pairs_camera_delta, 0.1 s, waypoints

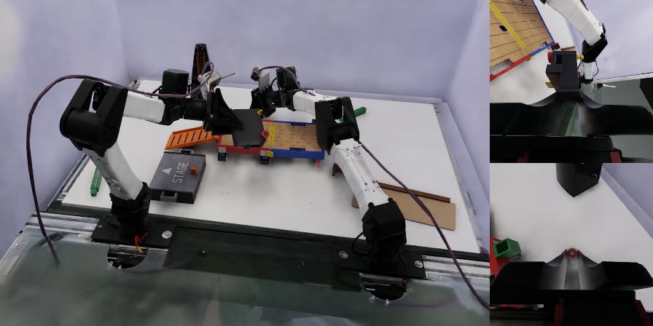R 25 -180 1549, -76 -1 65, 57 -51 64, 21. L -19 -99 1179, 97 8 23, 24 -40 -88, 29. Camera 863, 0 -77 -63

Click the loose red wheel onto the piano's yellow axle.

R: position x=+20 y=-28 z=-23 rotation rx=-1.9 ry=-2.2 rz=+2.1 grip=-15 | L: position x=+36 y=-3 z=+13 rotation rx=+0.4 ry=+5.3 rz=+7.1 grip=-14
